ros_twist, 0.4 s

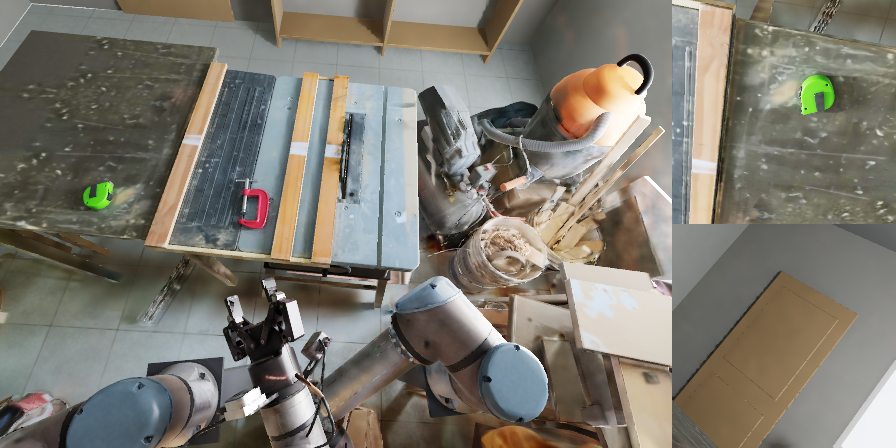R 181 118 248, 94 30 14, 15 -77 62, 88. L 375 528 438, 50 0 -86, -1 100 -1, 87. Camera 74 4 751, 39 -8 -92, -8 -100 5

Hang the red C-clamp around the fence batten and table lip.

right_twist: {linear: {x: -0.045, y: -0.188, z: -0.232}, angular: {x: 0.76, y: 0.08, z: -0.71}}
right_gripper: {position: 0.088}
left_twist: {linear: {x: 0.000, y: 0.000, z: 0.000}, angular: {x: 0.00, y: 0.00, z: 0.00}}
left_gripper: {position: 0.087}
